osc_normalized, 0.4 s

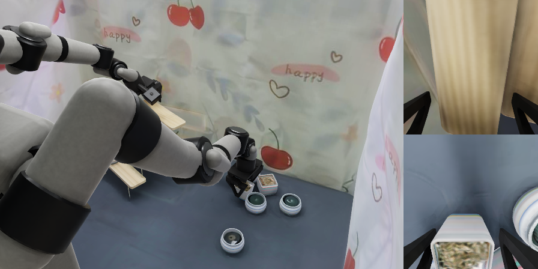R 571 -184 28, 1 1 -100, 99 -15 1, 66. L 611 189 191, 30 -19 -94, -89 31 -34, 89. Camera -208 -458 818, 71 39 -58, 48 -88 0

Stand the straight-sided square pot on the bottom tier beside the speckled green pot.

[-0.008, 0.022, -0.010, 0.003, 0.003, 0.004, -0.42, 0.000, 0.000, 0.000, 0.000, 0.000, 0.000, -0.99]
